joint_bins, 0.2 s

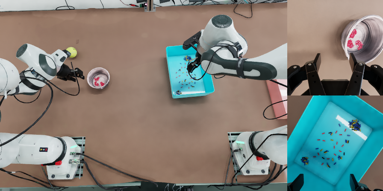R joints 23 0 12 -133 0 132 1, 406 -231 184, -1 0 -100, 58 -82 -1, 88. L joints -3 -2 -1 -155 -40 148 26, 398 443 96, 1 -34 -94, 7 -94 34, 61. Camera -20 55 1069, 30 1 -96, -3 -100 -2

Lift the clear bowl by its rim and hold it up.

128 128 128 128 128 128 128 255 128 128 128 128 128 128 128 173
